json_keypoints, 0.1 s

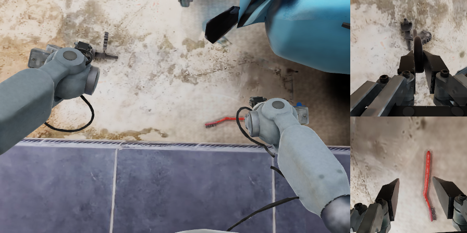R 457 -130 84, 32 5 -95, -93 -18 -32, 44. L 522 327 219, 46 12 -88, 88 -18 44, 11. Camera 106 49 1338, 24 3 -97, 11 -99 0
{"right": {"points": [418.7, -136.7, 197.8, 486.7, -124.6, 94.6, 427.4, -135.8, 74.0]}, "left": {"points": [467.0, 312.6, 324.3, 536.0, 324.0, 225.5, 508.4, 329.7, 211.8]}}

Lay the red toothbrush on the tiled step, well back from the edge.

{"right": {"points": [419.8, -137.3, 198.3, 488.1, -124.8, 95.3, 428.5, -136.0, 74.4]}, "left": {"points": [465.4, 313.8, 322.6, 529.0, 326.0, 221.1, 511.3, 329.6, 212.4]}}
